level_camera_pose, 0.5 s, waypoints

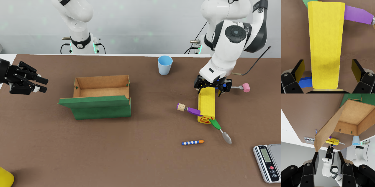R -327 584 464, 80 60 6, -19 16 97, 40. L 308 801 588, -1 100 2, -99 -1 16, 87. Camera 896, 0 81 59, 100 0 0
R418646366580560506481516597040 L577700397499600502401499516087

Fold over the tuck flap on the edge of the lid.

R422646357587549504493503600040 L577700395500600500402500519088
